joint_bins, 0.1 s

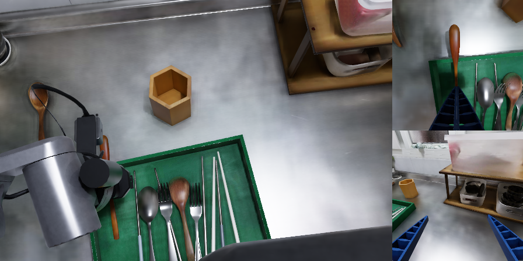R joints 22 -11 -61 -110 73 -81 15, 246 -409 204, 90 37 -25, 38 -93 -1, 101. L joints -46 61 -58 -130 50 84 12, 302 178 79, 23 0 -97, 3 -100 1, 0. Camera 140 28 841, 31 -4 -95, -12 -99 0

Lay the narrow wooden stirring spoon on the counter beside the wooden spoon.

128 128 128 128 128 128 128 255 128 128 128 128 128 128 128 0
